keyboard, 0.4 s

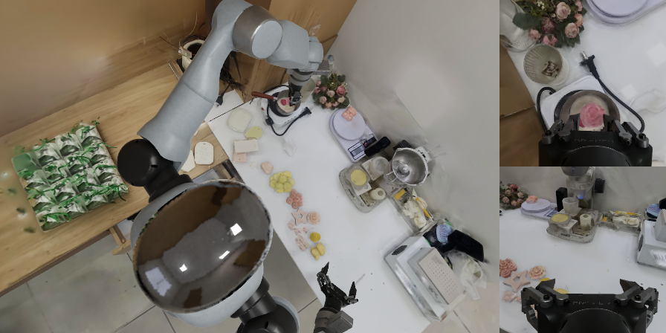R 453 1020 -83, 50 58 65, 80 -1 -60, 102. L 308 1048 558, 11 99 0, 6 -1 -100, 37. Camera 1174, 13 96 26, 99 -14 0

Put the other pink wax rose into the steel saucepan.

L> f11 w1 x3
